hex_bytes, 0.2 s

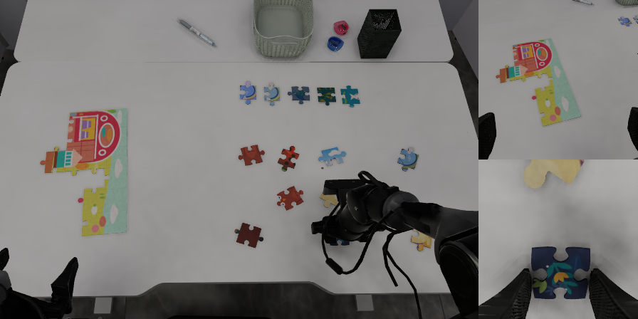R 232 850 219, 0 100 0, 100 0 3, 43. L -294 618 115, 9 53 84, 99 2 -12, 100. Camera 863, 2 91 42, 100 -2 0

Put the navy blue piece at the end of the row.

7FA80D7D67F97FD7FD9FC800800800800800800000
